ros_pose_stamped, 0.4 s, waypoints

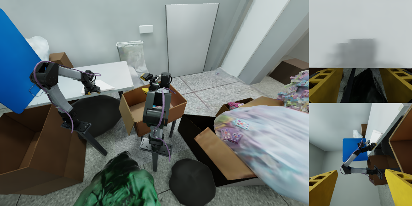R 315 -130 252, 22 97 -9, -2 -9 -100, 93. L 330 380 24, 26 18 -95, 52 -86 -3, 71. Camera -260 -366 715, 66 17 -74, 26 -97 1
right_pose: {position: {x: 0.3145, y: -0.1301, z: 0.2517}, orientation: {x: -0.734, y: 0.080, z: -0.077, w: 0.670}}
right_gripper: {position: 0.0925}
left_pose: {position: {x: 0.3295, y: 0.3802, z: 0.0241}, orientation: {x: -0.952, y: -0.262, z: -0.150, w: 0.056}}
left_gripper: {position: 0.0713}

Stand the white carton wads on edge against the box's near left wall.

right_pose: {position: {x: 0.3142, y: -0.1301, z: 0.2521}, orientation: {x: -0.736, y: 0.082, z: -0.078, w: 0.668}}
right_gripper: {position: 0.0930}
left_pose: {position: {x: 0.3593, y: 0.4006, z: 0.0261}, orientation: {x: -0.959, y: -0.227, z: -0.167, w: 0.041}}
left_gripper: {position: 0.0708}
